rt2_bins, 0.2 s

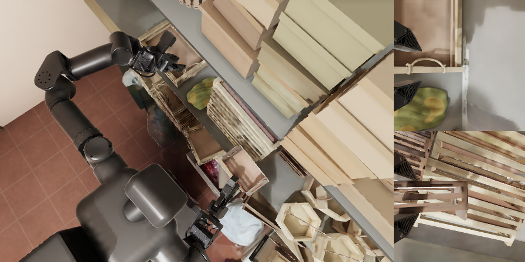R 326 -129 597, 95 27 16, -24 29 93, 49. L 486 442 559, 64 0 -77, 0 -100 0, 46. Camera 156 -89 1531, 18 22 -96, 78 -63 0

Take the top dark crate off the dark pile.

0 132 166 78 131 144 149 241 128 128 128 128 128 128 141
